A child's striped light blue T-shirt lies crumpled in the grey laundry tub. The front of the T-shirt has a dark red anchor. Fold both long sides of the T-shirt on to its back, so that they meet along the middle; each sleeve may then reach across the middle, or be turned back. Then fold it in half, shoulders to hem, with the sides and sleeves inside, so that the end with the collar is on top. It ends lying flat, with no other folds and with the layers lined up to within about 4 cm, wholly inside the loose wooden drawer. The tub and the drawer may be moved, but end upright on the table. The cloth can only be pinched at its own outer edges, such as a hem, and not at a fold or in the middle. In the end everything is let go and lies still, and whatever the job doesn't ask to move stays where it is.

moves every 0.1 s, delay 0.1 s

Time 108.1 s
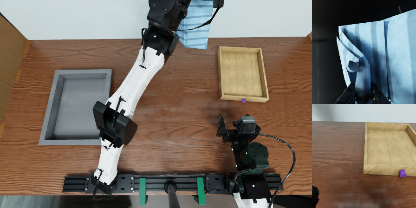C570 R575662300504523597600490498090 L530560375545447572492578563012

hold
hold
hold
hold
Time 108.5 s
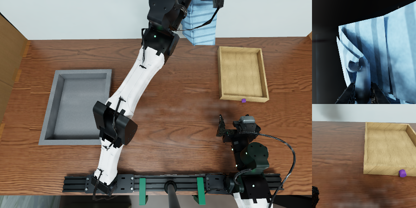C570 R575662300504523597600490498090 L530560375546447572492578562012

hold
hold
hold
hold
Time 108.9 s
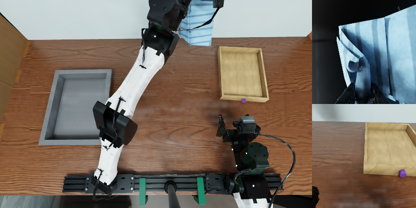C570 R575662300504523597600490498090 L530560375546447572492578562012

hold
hold
hold
hold
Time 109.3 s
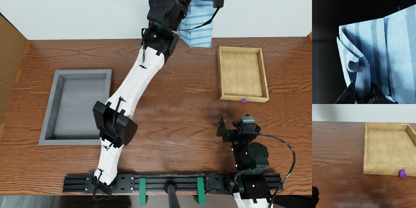C570 R575662300504523597600490498090 L530560375546447572492578562012

hold
hold
hold
hold
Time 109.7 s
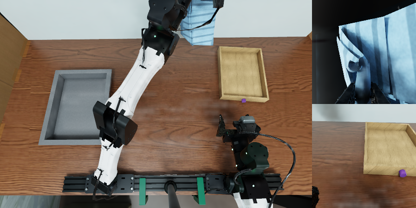C570 R575662300504523597600490498090 L530560375546447572492578562012

hold
hold
hold
hold
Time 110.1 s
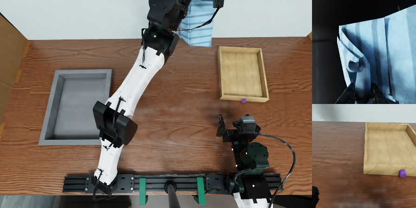C570 R575662300504523597600490498090 L530560375546447572492578562012

hold
hold
hold
hold
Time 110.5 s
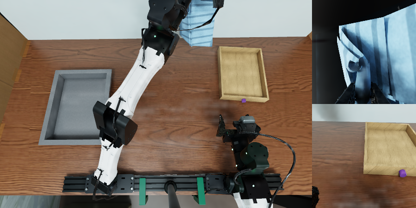C570 R575662300504523597600490498090 L530560375546447572492578562012

hold
hold
hold
hold
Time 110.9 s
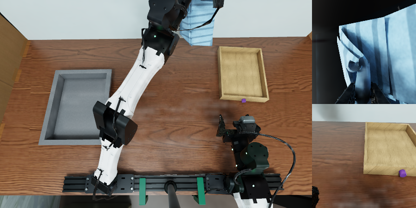C570 R575662300504523597600490498090 L530560375546447572492578562012

hold
hold
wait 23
L500501499494497503490
L499500498487493507490
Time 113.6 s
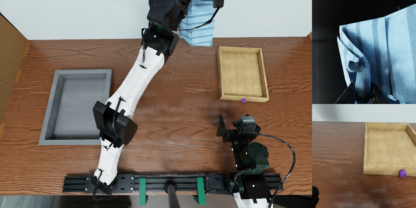C570 R575662300504523597600490498090 L530561376546449573491579561012

L497495493485490508490
L491475482489488507490
L488466471498492502490
L486467467506495498490
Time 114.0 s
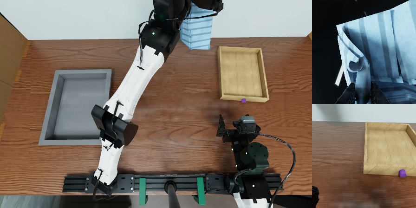C570 R575662300504523597600490498090 L530569379545475586476589539012

L486485471511500495490
L488498475515504493490
L491507475517508493490
L491513475516510494490
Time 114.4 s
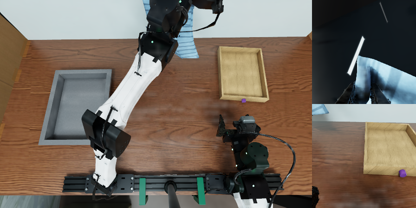C570 R575662300504523597600490498090 L527565372541457580484583553012

L489512473504506500490
L489507468493501505490
L488490464489496507490
L486476463489492506490
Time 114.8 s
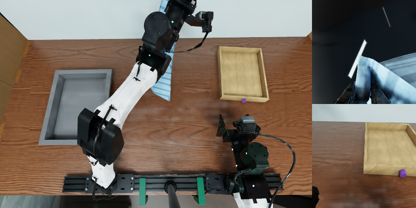C570 R575662300504523597600490498090 L524576369545461580483584551012

L488477467489490507490
L490485473487488508490
L490485478487487508490
L487478478489486507490
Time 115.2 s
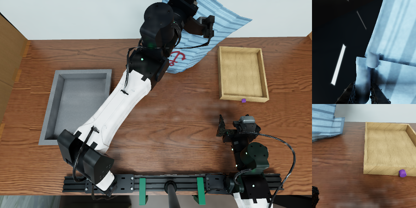C570 R575662300504523597600490498090 L523578362542486590469590529012

L485472476490486507490
L484470475491487506490
L484478475490487506490
L487491478488487507490
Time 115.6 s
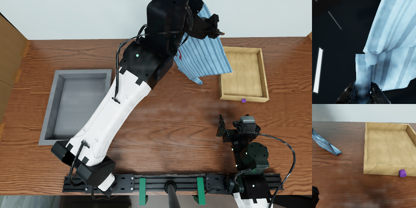C570 R575662300504523597600490498090 L519574355531508595455589508012

L487507476487487507490
L486514472488488506490
L488508477492491503490
L485504474494491501490
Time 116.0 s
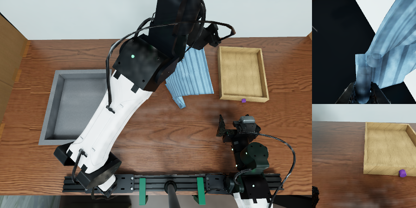C570 R575662300504523597600490498090 L516579347519528594445582486012

L481502468493490501490
L483502469493491501490
L482497466496491499490
L479498465496490498490
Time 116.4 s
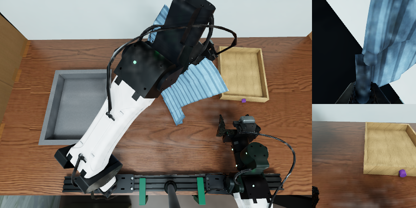C570 R575662300504523597600490498090 L512585340509541591441576472012

L480503466496491499490
L479508465495491499490
L478514464494490500490
L480513467494491500490
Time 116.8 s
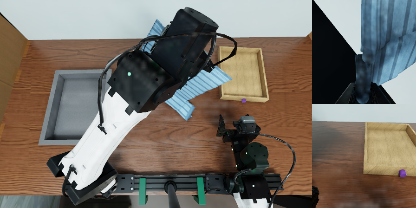C570 R575662300504523597600490498090 L507589330501549587442572461012

L481513468494491499490
L480516466493490500490
L482515468493491500490
L483516470495491498490
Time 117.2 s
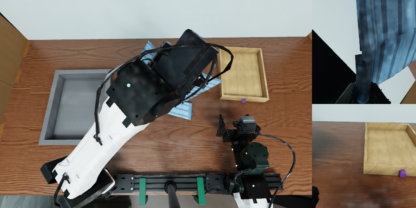C570 R575662300504523597600490498090 L502596320492559581443564448012

L482519469497491497490
L480521468497492498490
L479523467499493497490
L480526469500493496490
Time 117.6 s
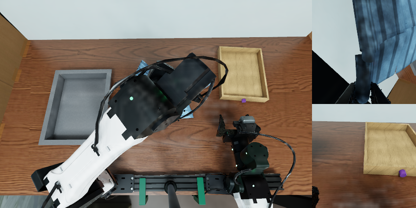C570 R575662300504523597600490498090 L498604311487565575447560440012

L481527469501493495490
L486518478502495496490
L486519479503495496490
L485524477503495496490
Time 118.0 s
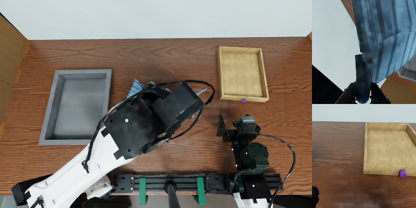C570 R575662300504523597600490498090 L493612302485567573453560436012

L483529472502495496490
L486520479502495496490
L486520480503495496490
L485525477502494497490
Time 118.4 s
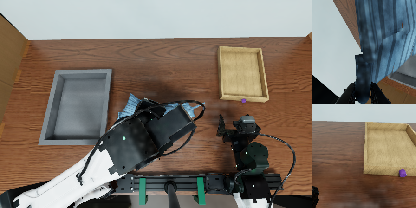C570 R575662300504523597600490498090 L489620295485568572457561433012

L484530474502495497490
L486523480502495497490
L485520483503495497490
L486517485503496498490
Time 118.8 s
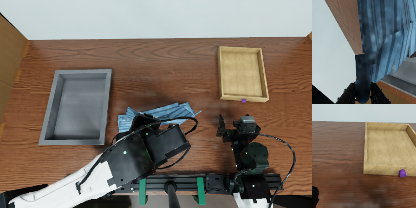C570 R575662300504523597600490498090 L486629288484569571462562432012

L486517485502496499490
L487515487502497499490
L489513489502497499490
L489511491502498500490
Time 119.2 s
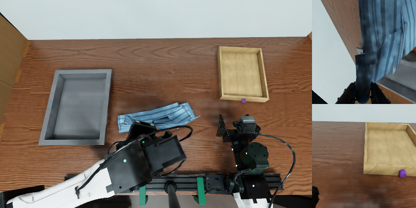C570 R575662300504523597600490498090 L484633283484569570466563430012

L490510492
L490510493
L490510493
L490510493502499502490
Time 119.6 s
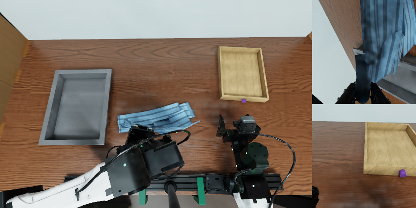C570 R575662300504523597600490498090 L483636281484569570469564430012

L491507494
L492505497
L493504498503500502490
L493504498502500502490
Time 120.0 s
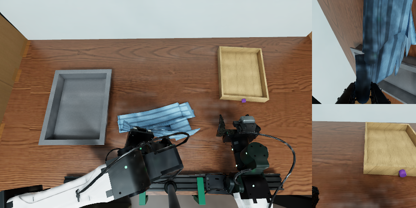C570 R575662300504523597600490498090 L482637280483570570470564429012

L493504499502501502490
L493503499502501503490
L495502499502501502490
L497501500
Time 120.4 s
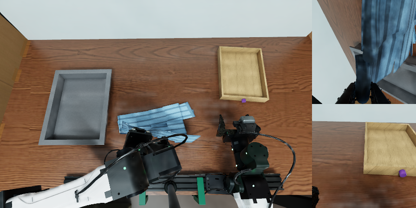C570 R575662300504523597600490498090 L481638280483569570469564430012

L498500500
hold
hold
hold
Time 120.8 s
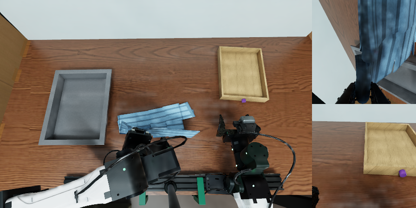C570 R575662300504523597600490498090 L481638280483568571468565431012

hold
hold
hold
hold
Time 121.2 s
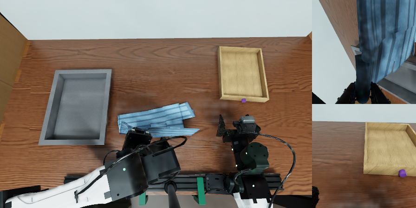C570 R575662300504523597600490498090 L481638280483568571468565431012

hold
hold
hold
hold
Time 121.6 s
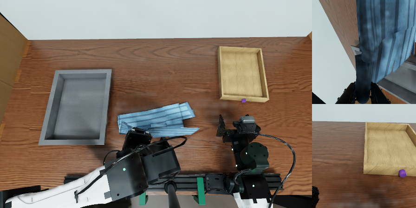C570 R575662300504523597600490498090 L481638280483568571468565431012

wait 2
L500486500500500499490
L500471500499500497490
L503457501499500488490
L506453502499500480490
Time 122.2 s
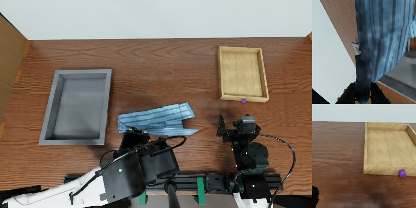C570 R575662300504523597600490498090 L479633279483568571469565431012

L510459514499505483490
L514463526500511488490
L520472534501516494490
L522479534501520500490
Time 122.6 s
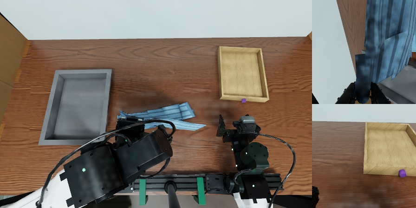C570 R575662300504523597600490498090 L483620286498568573482572433012

L523483533500521501490
L520488523500518502490
L522487524502518500490
L524484529505517497490
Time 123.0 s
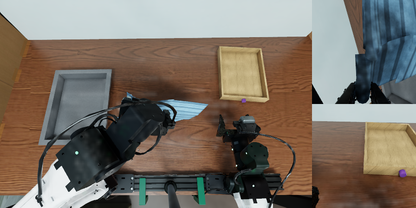C570 R575662300504523597600490498090 L487616296508567574473573437012

L525481536506517496490
L521485525504515498490
L522483525506515497490
L524479530510515495490
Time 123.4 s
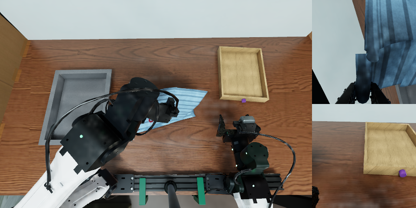C570 R575662300504523597600490498090 L492613307518562576468577445012

L525476536512515494490
L520485525507512497490
L520485524508512498490
L522477529512512495490
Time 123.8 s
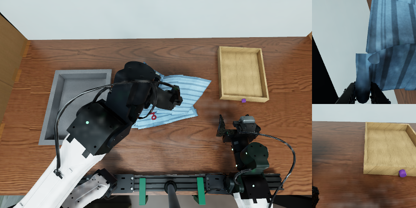C570 R575662300504523597600490498090 L498609316528554580466583456012

L522472534515511494490
L524470538517512494490
L527467542520512494490
L527463543522511495490
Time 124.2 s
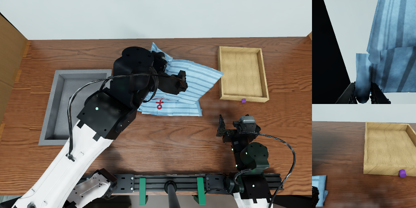C570 R575662300504523597600490498090 L504601329538536585470592474012

L527461541523510495490
L525456540524508495490
L523454539525507495490
L521454538525506495490
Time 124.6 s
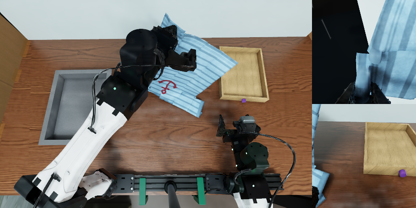C570 R575662300504523597600490498090 L513591344546511588476597500012

L520455538525505495490
L520456537526504495490
L520456537526503495490
L519458537526502495490
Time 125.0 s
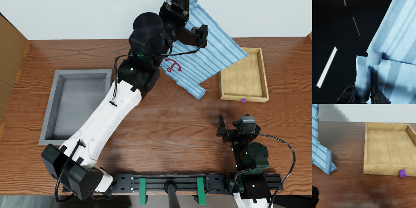C570 R575662300504523597600490498090 L521578357548483586484595527012

L518457537526501495490
L517458537526500495490
L516458537526500495490
L509470523519501498490
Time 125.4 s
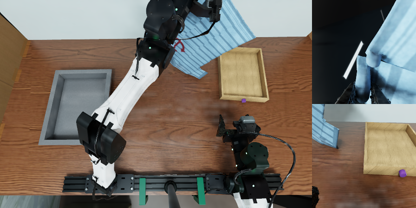C570 R575662300504523597600490498090 L528566371545457578491585552012

L501484509511501500490
L496487499507501501490
L494483495507501500490
L494486497506501500490
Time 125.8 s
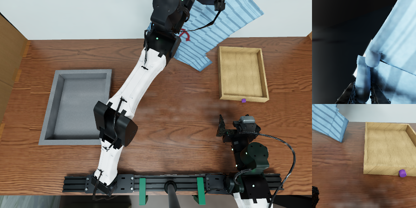C570 R575662300504523597600490498090 L531563376545451575492581558012

L495489498505501500490
L496491499504500500490
L498498501
L501502502
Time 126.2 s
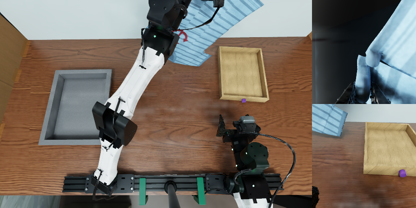C570 R575662300504523597600490498090 L529559375545447572492578562012

L501504502
L501503502
hold
hold
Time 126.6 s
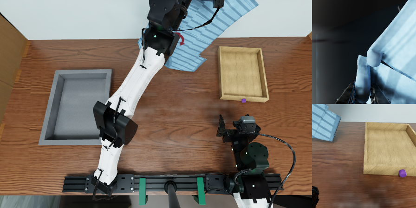C570 R575662300504523597600490498090 L530560375546447572492578562012

hold
hold
hold
hold
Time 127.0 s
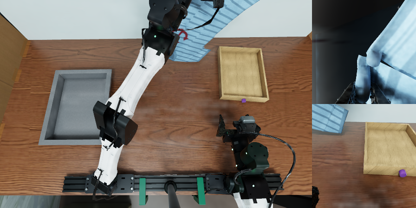C570 R575662300504523597600490498090 L530560375546447572492578562012

hold
hold
hold
hold
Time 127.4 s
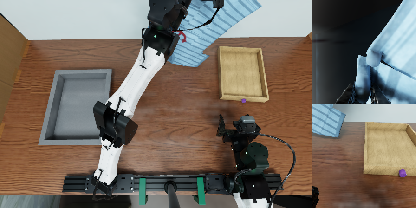C570 R575662300504523597600490498090 L530560375546447572492578562012

hold
hold
hold
hold
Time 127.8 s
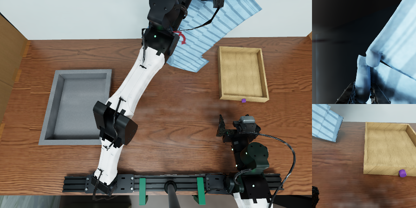C570 R575662300504523597600490498090 L530560375546447572492578562012

hold
hold
hold
hold
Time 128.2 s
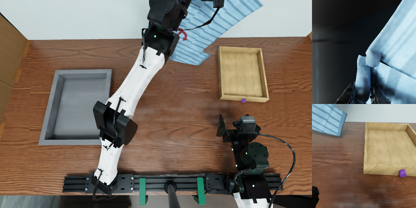C570 R575662300504523597600490498090 L530560375546447572492578562012

hold
hold
hold
hold
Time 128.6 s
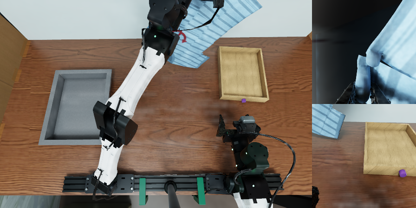C570 R575662300504523597600490498090 L530560375546447572492578562012

hold
hold
hold
hold
